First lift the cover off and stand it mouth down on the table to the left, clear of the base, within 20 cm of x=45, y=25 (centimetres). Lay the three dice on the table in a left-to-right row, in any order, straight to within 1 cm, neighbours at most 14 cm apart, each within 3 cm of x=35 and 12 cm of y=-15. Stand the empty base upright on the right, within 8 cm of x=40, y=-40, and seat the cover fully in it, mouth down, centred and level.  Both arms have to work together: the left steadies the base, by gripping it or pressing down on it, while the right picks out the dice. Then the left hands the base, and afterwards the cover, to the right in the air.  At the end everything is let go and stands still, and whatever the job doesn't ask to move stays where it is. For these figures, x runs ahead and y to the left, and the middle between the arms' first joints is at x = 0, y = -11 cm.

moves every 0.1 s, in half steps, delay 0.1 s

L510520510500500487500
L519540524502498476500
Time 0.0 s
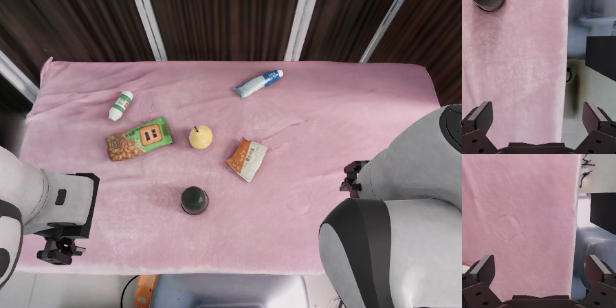C567 R554640278501600499500499400085e555554161 L428641274500600496501496400085e429553159

L539580544502498453500
L553616561501500436500
L561642571499500425500
L563654577498498423500
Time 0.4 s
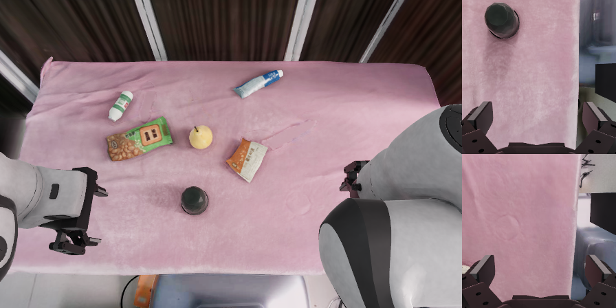C567 R554640278501600499500499400085e555554161 L434649279523597500501500400085e427551166

L560656582498498423500
L557656585498498426500
L551648586499498432500
L546642586499500435500
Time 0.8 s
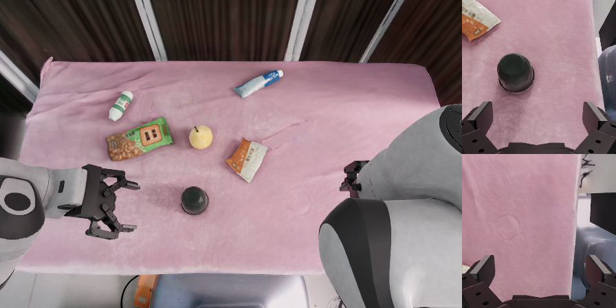C567 R554640278501600499500499400085e555554161 L445669289563578503503501400085e422547194

L542628575500502453500
L538616564500502469500
L536600548501502483500
L539582532500502490500
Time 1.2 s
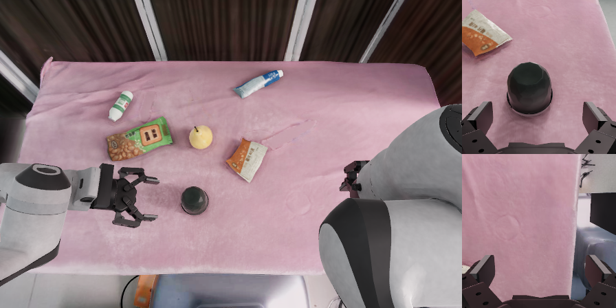C567 R554640278501600499500499400085e555554161 L452689298580560502504499400085e430555228

L530550520502502494500
L520524514
L508506512504500495500
L504500511504498495500
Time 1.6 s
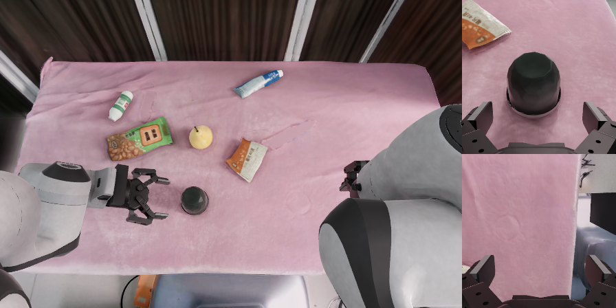C567 R554640278501600499500499400085e555554161 L455695299581559501502498400085e432559237

L504500508504498495500
L503500505504498495500
L503502503
L500504500
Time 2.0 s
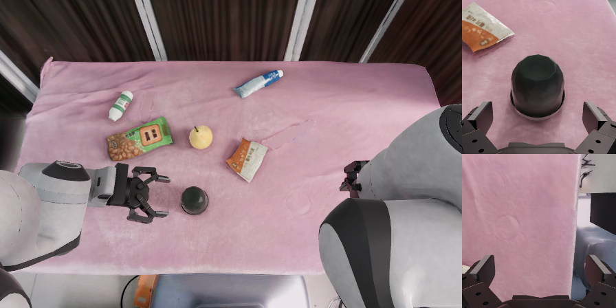C567 R554640278501600499500499400085e555554161 L456695300581558502503500400085e432560237

L498506499
L498506499
L500504500
hold
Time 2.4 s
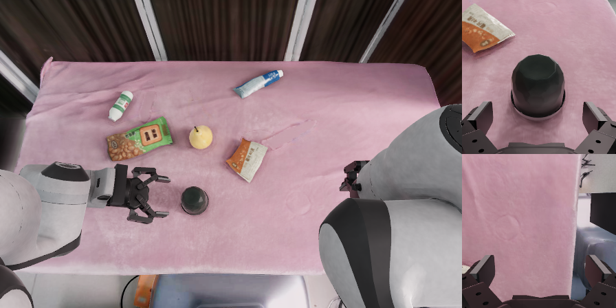C567 R554640278501600499500499400085e555554161 L456695300582557503503500400085e432560237

hold
hold
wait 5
L513506500
L523512501
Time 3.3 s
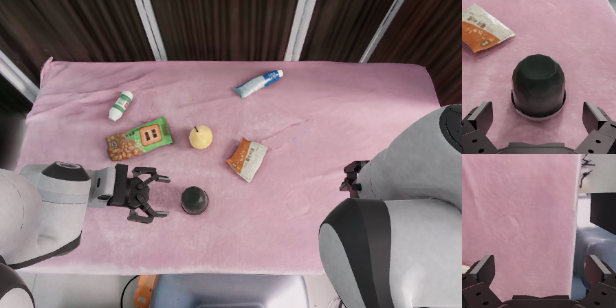C567 R554640278501600499500499400085e555554161 L456695300582557503503500400085e433560238

L533518501
L538524500
L537532502
L535538505
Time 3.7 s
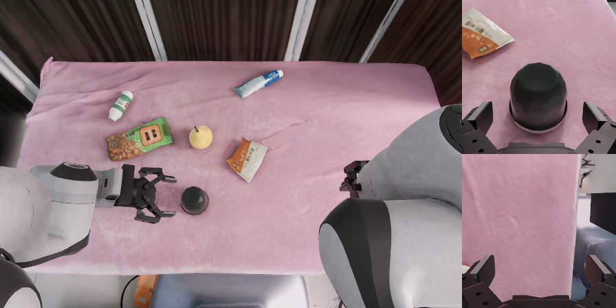C567 R554640278501600499500499400085e555554161 L462697301583555503504500400085e434561239

L532540505
L531542507
L528538507501500506500
L525536507501500506500
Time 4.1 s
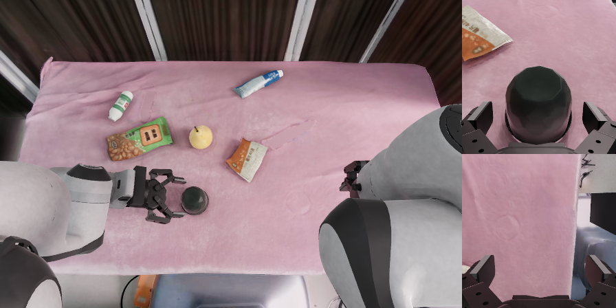C567 R554640278501600499500499400085e555554161 L467701301583555503504499400085e436564242

L521530506501500506500
L516526505501502506500
L510520503502502507500
L507516504502500507500
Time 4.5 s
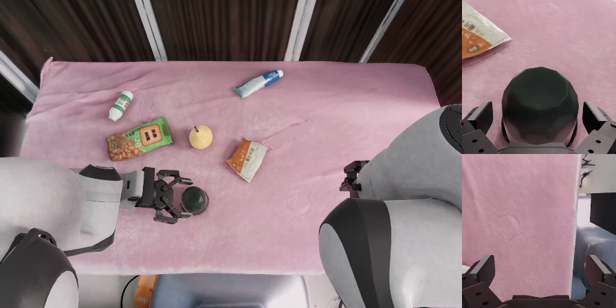C567 R554640278501600499500499400085e555554161 L470704301584555502503499400085e438565244

L503508500502500507500
L501502496502500507500
L499500494502500507500
L497500495502500507500
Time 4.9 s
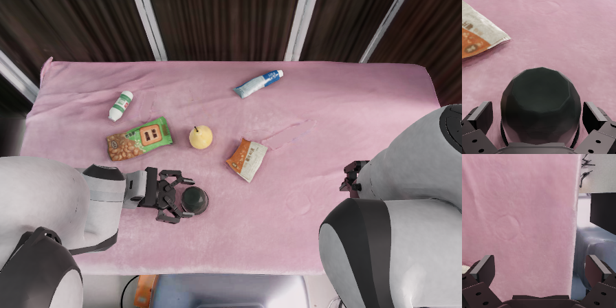C567 R554640278501600499500499400085e555554161 L471705302583555502503499400085e439566245

L497500495
L497500495
L497498495501500506470
L498498496501500506470
L499498494502500504470
L499496494500500503484
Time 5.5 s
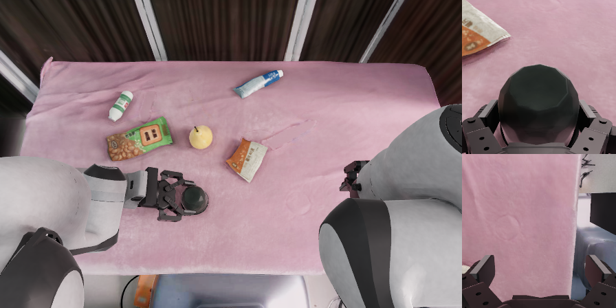C567 R554640278501600499500499400085e555554161 L471705302583556502503499400070e439566245

L498496493500500503487
L498496493502498501487
L498496493500498500487
L497496495
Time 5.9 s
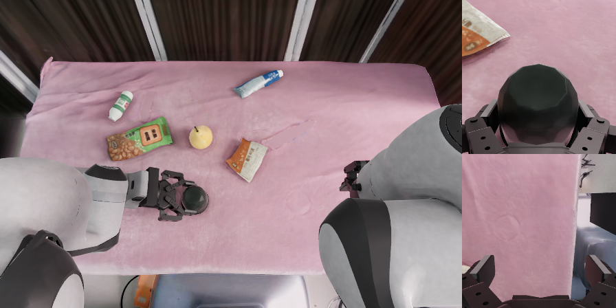C567 R554640278501600499500499400085e555554161 L471705301582557502503500400068e439566244

L497496497
L499496502
L500496503
R486508504 L501484498
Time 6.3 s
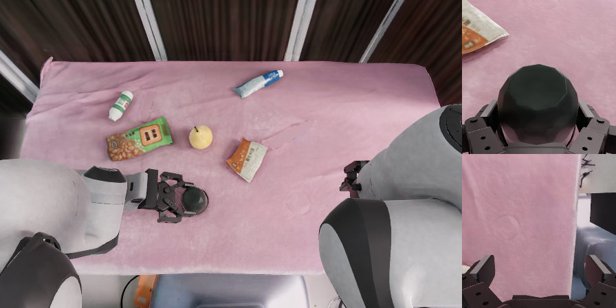C567 R554640278501600499500499400085e555554161 L471705301582558503504499400068e439564243

R472516508500500503500 L502472494
R445532517499500507500 L502448494
R420548522498500512500 L501430496
R399566529497500513500 L472422493
R389576531496500515500 L442422486
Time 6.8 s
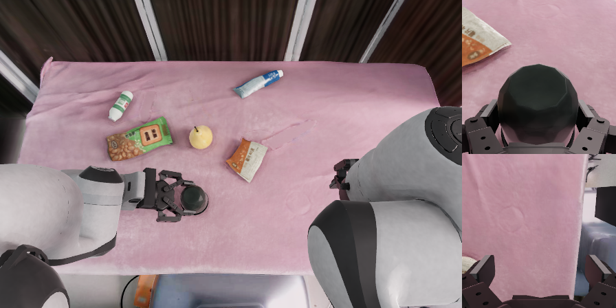C567 R546643281498600501502501400085e556553164 L471698301582556505504502400068e437561239

R384580535495502516500 L398444473495502503490
R384580535495502516500 L368466462494502501490
R386578536495502516500 L353488455493502499490
R387578534495502516500 L349502451493502496490
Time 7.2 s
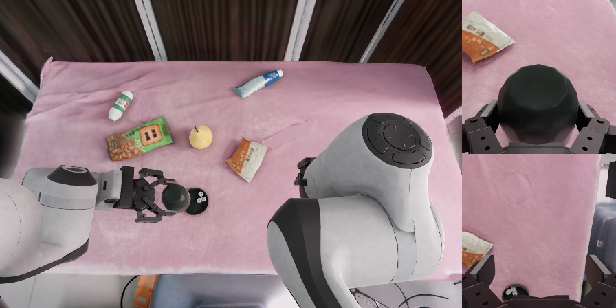C567 R530653285490599502503502400085e556549174 L454692298581559506505502400068e431557233

R386576536493502515500 L349510451495504496490
R384574537493502515500 L352514454495506496490
R383572539495502516500 L366530458494508498490
R382574540495502516500 L381546465494510498490
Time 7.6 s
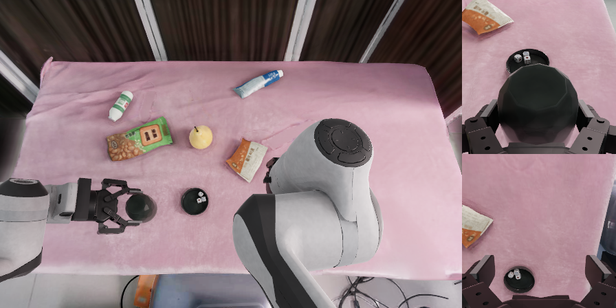C567 R517661289484599501503502400085e555547185 L435692292581558508507503400068e424557233

R382574540495502516500 L407562475491510498490
R382576540495502516500 L427574482491512498490
R382576543495500516500 L453572488491512498490
R382578543495498516500 L472564490491512498490
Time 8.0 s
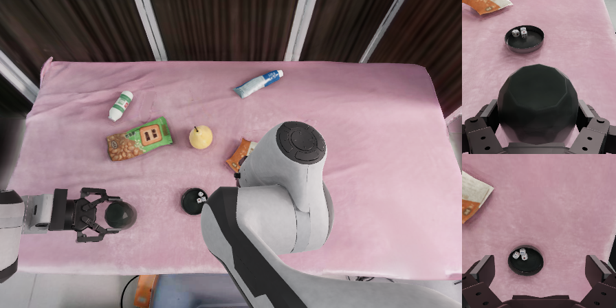C567 R499671294475597501502502400085e550547201 L421699288581558509508504400068e420561238

R388576543495498516500 L485550496491512495490
R392574541496498515500 L492538501494510495490
R408564536497498513500 L492528504494508495490
R423554531497498510500 L490524502495506496490
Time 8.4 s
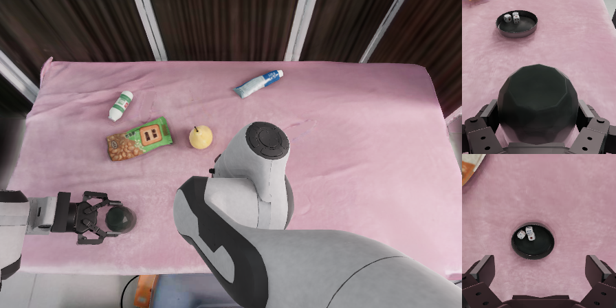C567 R484679299469595500503501400085e544549214 L420704287581559505505502400068e419565243

R450538521498498509500 L490520502497504495490
R467524515 L490518502497504495490
R481514508 L490516502497504495490
R486508504 L492516504497504495490
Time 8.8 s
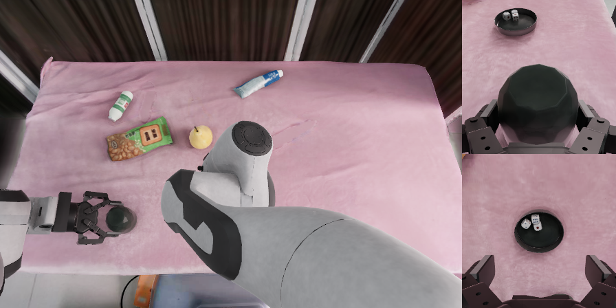C567 R479683301467594499503500400085e541552221 L420704287581559505505502400068e419565244

R487508503 L492516504497504495490
R487508503 L492516504497504495490
R490508502 L492516501495504496490
R492508504 L493514499495504496490
